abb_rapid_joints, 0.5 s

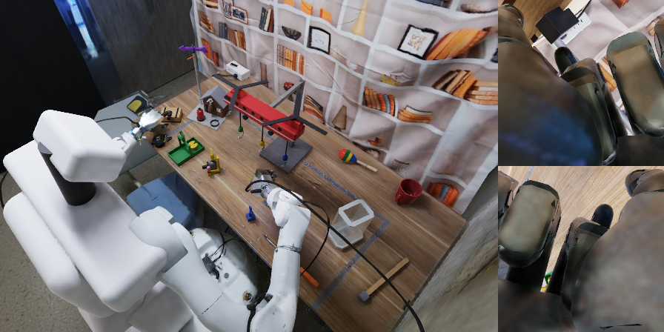R joints -54 -70 -5 -127 -93 49 -19, 457 -133 180, 73 11 -67, 6 -99 -10, 22, tips -41 -145 241, -40 -175 241, -18 -139 143, 9 -133 147, 29 -139 138. L joints 89 37 -12 -86 63 7 37, 449 555 48, 69 22 -69, 66 20 72, 37, tips -15 151 233, -15 196 232, 1 151 133, 23 148 131, 42 154 122. Camera -56 -562 1185, 42 43 -80, 72 -70 0
T_ROB_R: MoveAbsJ [-53.5,-69.5,-4.8,-127.4,-92.8,48.5,-19.2], vmax, fine, tool0;
T_ROB_R: g_MoveTo 21.6;
T_ROB_R: Set_thumb [-41.0,-145.4,240.9];
T_ROB_R: Set_index [-40.0,-174.7,240.7];
T_ROB_R: Set_middle [-17.8,-138.6,143.2];
T_ROB_R: Set_ring [9.4,-133.3,147.4];
T_ROB_R: Set_little [29.1,-138.6,138.4];
T_ROB_L: MoveAbsJ [89.2,37.3,-11.9,-86.4,63.3,7.3,37.2], vmax, fine, tool0;
T_ROB_L: g_MoveTo 37.0;
T_ROB_L: Set_thumb [-14.9,150.9,233.1];
T_ROB_L: Set_index [-15.2,195.5,232.2];
T_ROB_L: Set_middle [1.2,150.7,133.0];
T_ROB_L: Set_ring [22.8,147.7,131.4];
T_ROB_L: Set_little [41.7,153.9,122.1];

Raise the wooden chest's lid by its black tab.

T_ROB_R: g_MoveTo 23.9;
T_ROB_R: Set_thumb [-40.7,-146.2,240.6];
T_ROB_R: Set_index [-39.8,-173.9,240.4];
T_ROB_R: Set_ring [9.4,-133.4,147.3];
T_ROB_L: MoveAbsJ [84.8,38.5,-10.9,-81.6,62.9,5.1,37.5], vmax, fine, tool0;
T_ROB_L: g_MoveTo 40.1;
T_ROB_L: Set_thumb [-14.8,151.2,233.0];
T_ROB_L: Set_index [-15.1,195.1,232.1];
